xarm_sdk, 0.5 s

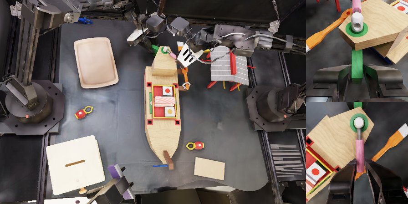R 153 -49 145, 18 23 -96, 76 -65 -1, 12. L 222 31 80, -50 -57 -65, -75 66 -1, 15. Camera -255 197 861, 31 -18 -93, -4 -98 18
right.set_servo_cartesian([153.1, -48.7, 144.9, -179.3, -17.2, 49.5])
right.set_gripper_position(195)
left.set_servo_cartesian([221.9, 30.9, 80.4, -179.5, -49.5, -131.6])
left.set_gripper_position(234)

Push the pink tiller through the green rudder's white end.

right.set_servo_cartesian([158.5, -41.5, 145.4, -179.1, -17.3, 49.6])
right.set_gripper_position(0)
left.set_servo_cartesian([221.6, 31.2, 79.8, -179.5, -49.5, -131.6])
left.set_gripper_position(0)
